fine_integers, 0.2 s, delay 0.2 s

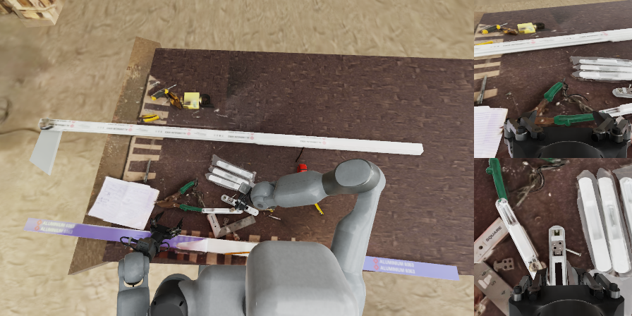R 387 44 44, 14 31 -94, 91 -42 0, 41. L 294 323 142, 77 -23 -59, -28 -96 1, 89. Camera 59 59 1277, 41 0 -91, 2 -100 1
38713,4437,4427,-24597,-15809,-4332,4091,29450,32349,14162,26585,-3689,13473,8940

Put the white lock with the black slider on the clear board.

39134,5645,2488,-24506,-15892,-4303,4164,29450,32350,14162,26585,-3689,13473,8940
